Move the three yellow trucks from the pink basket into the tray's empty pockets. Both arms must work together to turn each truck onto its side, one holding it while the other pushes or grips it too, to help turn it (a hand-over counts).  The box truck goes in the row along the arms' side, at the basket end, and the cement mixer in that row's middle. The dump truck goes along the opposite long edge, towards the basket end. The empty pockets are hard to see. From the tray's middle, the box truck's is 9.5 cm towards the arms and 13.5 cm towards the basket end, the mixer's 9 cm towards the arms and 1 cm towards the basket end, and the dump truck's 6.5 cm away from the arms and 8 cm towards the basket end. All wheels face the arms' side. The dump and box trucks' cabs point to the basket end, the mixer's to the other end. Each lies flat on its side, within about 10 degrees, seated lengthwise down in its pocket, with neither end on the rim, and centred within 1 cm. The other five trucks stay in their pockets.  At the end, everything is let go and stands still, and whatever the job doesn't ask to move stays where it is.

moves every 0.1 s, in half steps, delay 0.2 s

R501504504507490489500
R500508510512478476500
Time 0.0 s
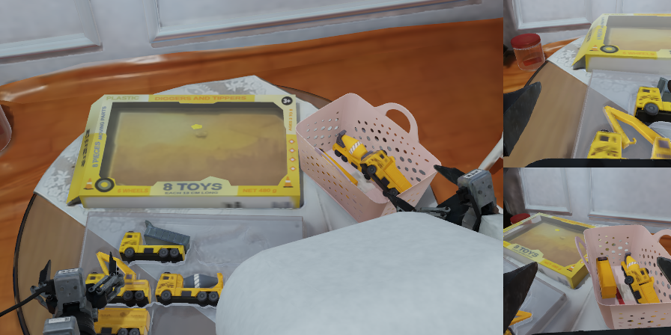C552 R563694398446528579583499556102e627698256 L426730383483527595599502517101e459722224

R505514514513474472500e573440538
R506514516515476473500e567440539
R509518514513476470500
R507516514513476472500
R506512516515476473500
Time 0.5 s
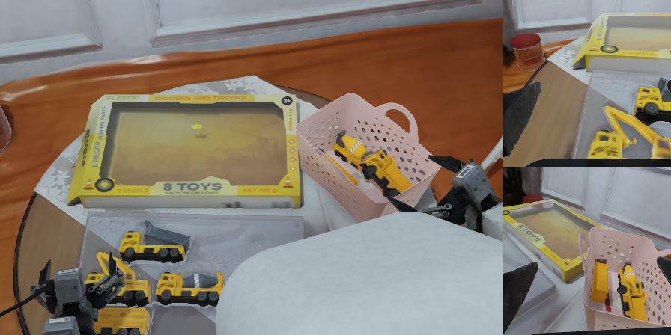C552 R563696401436533570564473572102e639688264 L426730383483527595599502517101e459722224

R507514514513476472500
R507512514513474472500
R506512516515474473500
R506512516515476473500
R505512515515476473500
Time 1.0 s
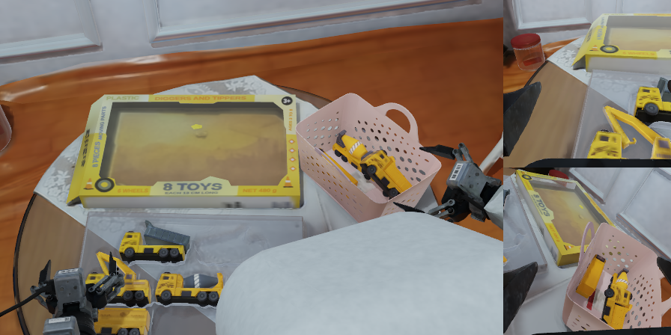C552 R564699404430541559537450578102e647679275 L426730383483527595599502517101e459722224

R505510515515474473500
R505512515515474473500
R505512515515476473500
R503512515513474472500
R503510515513474472495
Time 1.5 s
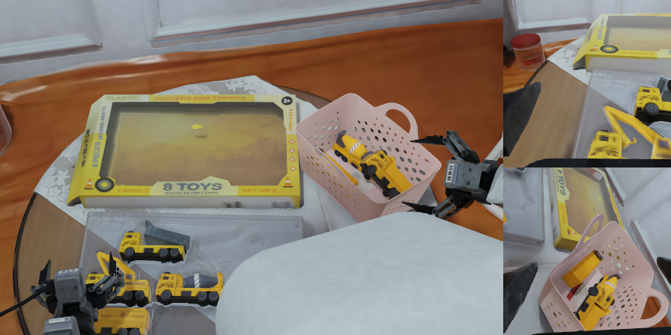C552 R564702407429551549504434575102e652669287 L426730383483527595599502517101e459722224

R506510518515474473495
R505514515514474475495
R505514515512474474500
R505512515513472472500
R505510515515472473500
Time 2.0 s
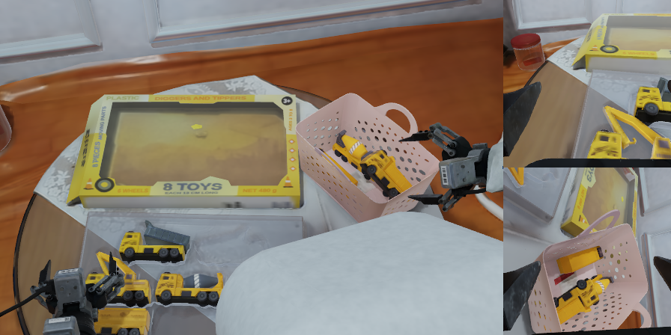C552 R564705410431561540474429565097e654659298 L426730383483527595599502517101e459722224

R504512517514474475500
R505514515512472474500
R505512515512472474495
R504512517512472474495
R505514515510472474495
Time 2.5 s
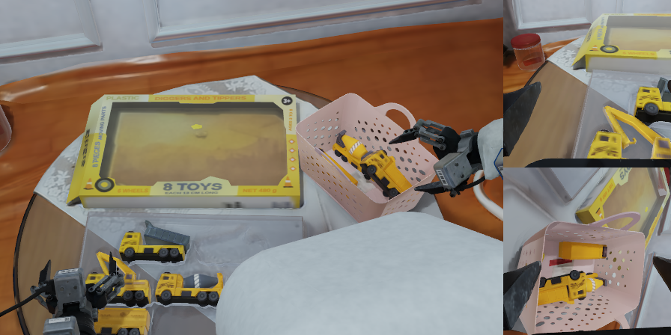C552 R565707414439573531440432542094e653643312 L426730383483527595599502517101e459722224

R505514514510472474500
R505514515510472474500
R505516515510470476500
R505516515510470476500
R507516514510472476500
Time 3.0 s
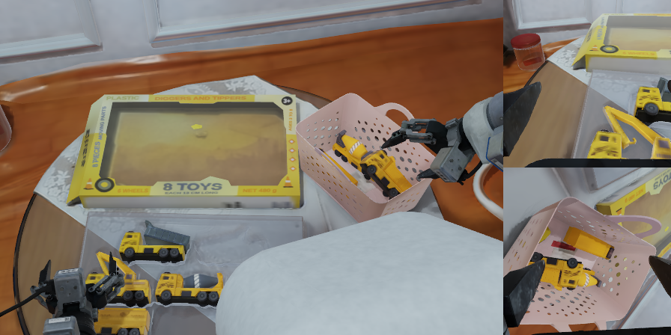C552 R566711418450583524418446516091e648629324 L426730383483527595599502517101e459722224

R503514515510470476494
R502512517510470476494
R502512517510470476492
R511514515508470473495e432400545
R513514515508470473494e432420541
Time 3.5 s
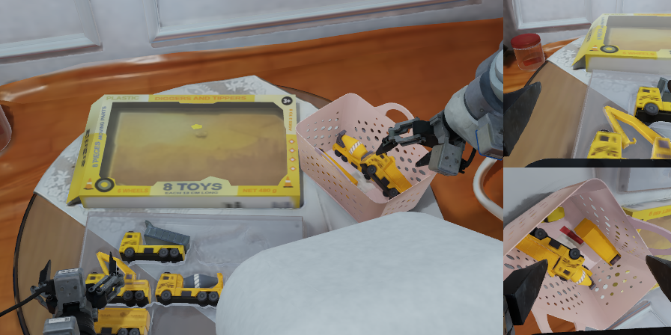C552 R566714422463590520407464488084e638616334 L426730383483527595599502517101e459722224

R512514517508470473500
R508514516508472473495
R505516514508470475500
R499512514510470476500e442458527
R501512515510470476500e434452525
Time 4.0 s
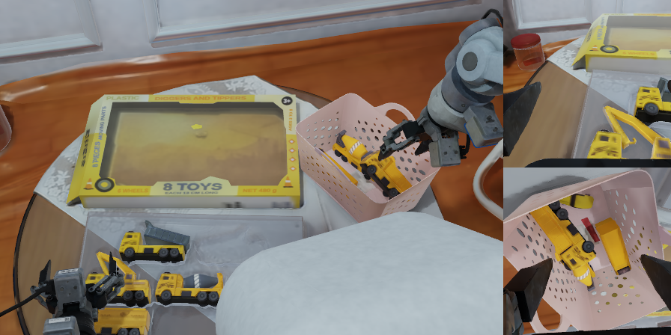C552 R568717426478595520408486463078e625602342 L426730383483527595599502517101e459722224

R505514514510470474500
R507514514512472476500
R503516511512470476495e440464517
R502514511512470476495e426456515
R506520508509480481500
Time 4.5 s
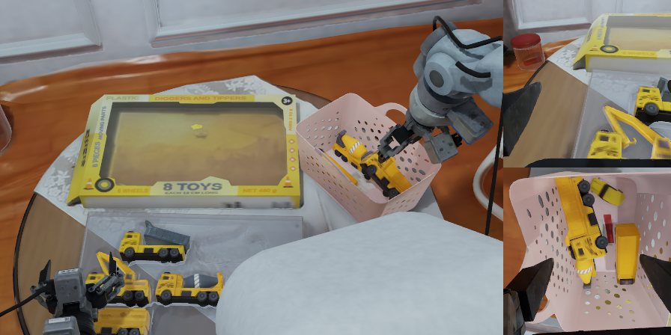C552 R568720431493596528423513437075e611595348 L426730383483527595599502517101e459722224

R507526506504490491500
R505528505501494494500e461494515
R501522506e454488514
R504516507503498497500
R507516506503498497500
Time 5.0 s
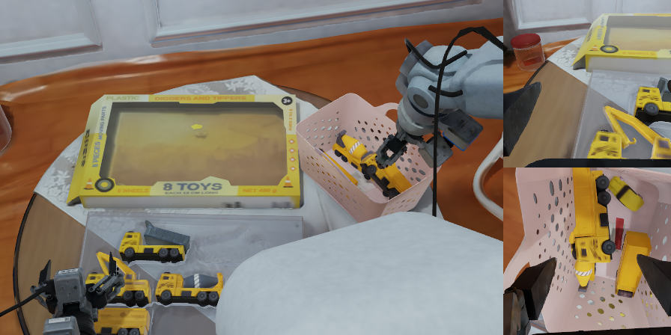C552 R568724433497595531430521432073e601591351 L426730383483527595599502517101e459722224

R503516503501496496500
R501516504501496496500e471498509
R499510504e470494507
R504506501
R504502499
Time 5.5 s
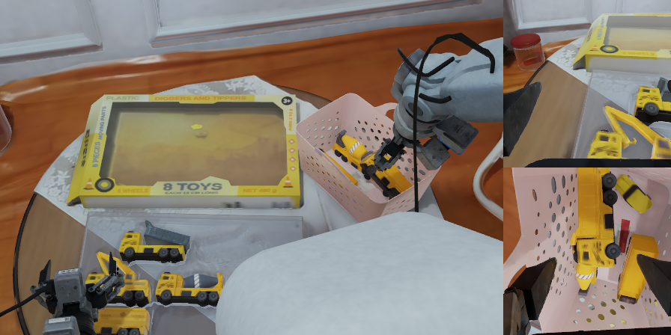C552 R568728435499594533432524431073e596591353 L426730383483527595599502517101e459722224

hold
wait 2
R499526506
R497550512502498499500
R499564514 Le469492493
R498562516 Le461490491
